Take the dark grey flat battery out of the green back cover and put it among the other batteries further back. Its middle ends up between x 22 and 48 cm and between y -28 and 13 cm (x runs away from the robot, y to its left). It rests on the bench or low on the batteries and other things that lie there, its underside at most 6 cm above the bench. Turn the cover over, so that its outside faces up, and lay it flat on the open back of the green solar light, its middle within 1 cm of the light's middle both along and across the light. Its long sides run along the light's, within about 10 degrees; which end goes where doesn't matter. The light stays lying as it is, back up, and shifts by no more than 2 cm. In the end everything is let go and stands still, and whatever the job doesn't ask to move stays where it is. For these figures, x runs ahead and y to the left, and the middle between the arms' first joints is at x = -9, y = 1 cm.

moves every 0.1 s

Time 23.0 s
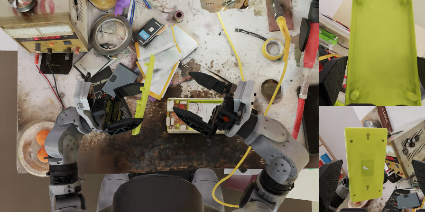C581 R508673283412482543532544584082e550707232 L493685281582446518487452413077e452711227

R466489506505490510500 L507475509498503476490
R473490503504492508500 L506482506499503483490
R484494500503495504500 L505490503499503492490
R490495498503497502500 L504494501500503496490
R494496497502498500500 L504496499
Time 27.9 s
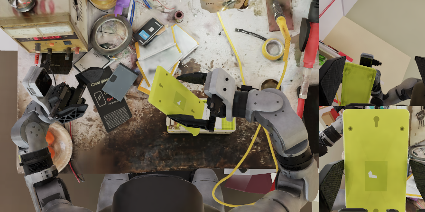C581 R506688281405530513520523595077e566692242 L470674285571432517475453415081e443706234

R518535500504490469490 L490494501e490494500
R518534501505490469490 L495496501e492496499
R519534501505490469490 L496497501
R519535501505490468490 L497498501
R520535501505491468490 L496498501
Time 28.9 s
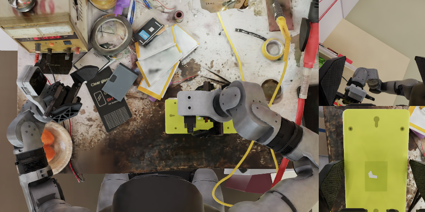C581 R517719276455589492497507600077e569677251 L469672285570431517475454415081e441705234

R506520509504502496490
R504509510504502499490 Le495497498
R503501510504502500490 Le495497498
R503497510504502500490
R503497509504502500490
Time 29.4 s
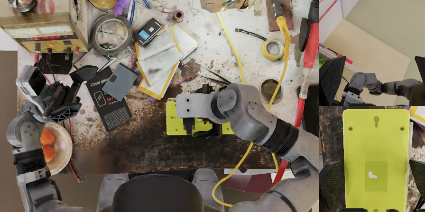C581 R517723276457590492496507600077e568679251 L468672285570431517475454415081e439704233

R503496509504502500490
R503496509504502500490
R502496508503502500490
R502497506
R501499503
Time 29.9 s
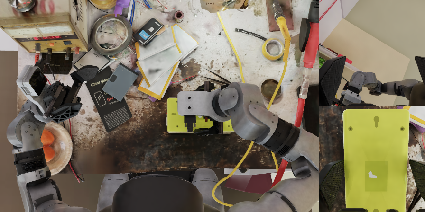C581 R518722278457590495498504600077e568679251 L469672285570431517475454415081e440704233

hold
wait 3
R499503500
R499507501
R498514501
R498520500
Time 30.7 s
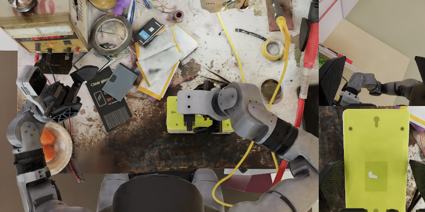C581 R517725279457590497499503600077e568680251 L469672285570431517475454415081e439704233

R499517499
R500513499
R500507498
R499504498
R499502497
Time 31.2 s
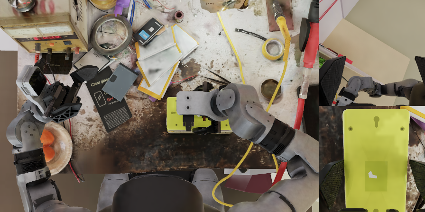C581 R517728279457590497499503600077e567682250 L469672285570431517475454415081e439704233

R499502497
R499502497
R499502497
R499502498
R500502498
R500501498
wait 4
R500501499500500500514
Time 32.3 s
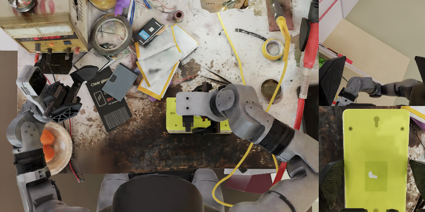C581 R517729279457590497498503600077e567682250 L469672285570431517475454415081e439704233

R500501499500500500506
R501501499500500500505
R500498502
R499498502
R499498502
R499494502
R499491502
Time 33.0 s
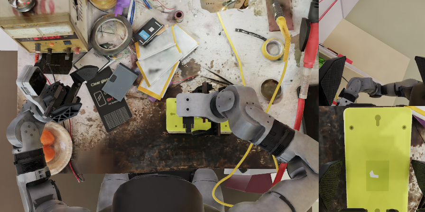C581 R517729279457590496498503600081e568682250 L469672285570431517475454415081e439704233

R502481501
R504474499
R513465493
R520460487
R528457484
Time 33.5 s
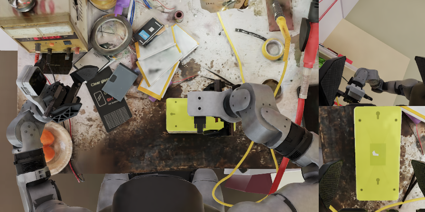C581 R523718278458591498499502600081e572675248 L469672285570431517475454415081e439704233

R529457481
R522465485
R514473490500499503500
R504485495500499503500
R502493498
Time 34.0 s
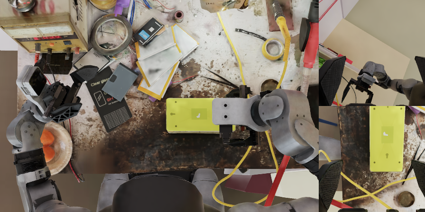C581 R532704272457590497498502600081e578665238 L469672285570431517475454415081e439704233

R499498500
hold
hold
hold
hold
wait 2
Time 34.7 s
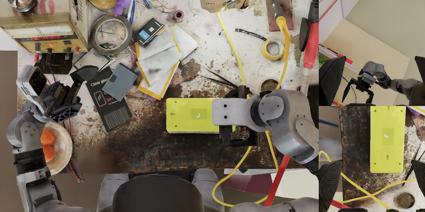C581 R532704272456590497498503600081e578665238 L469672285570431517475454415081e439704233

hold
hold
hold
hold
hold
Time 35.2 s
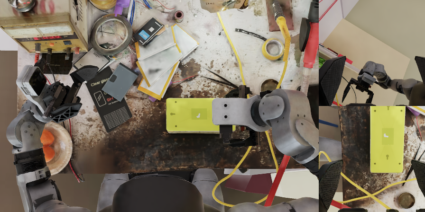C581 R532704272456590497498503600081e578665238 L469672285570431517475454415081e439704233

hold
hold
hold
hold
hold
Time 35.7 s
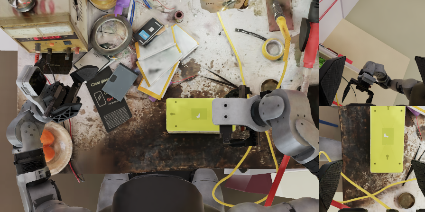C581 R532704272456590497498503600081e578665238 L469672285570431517475454415081e439704233

done
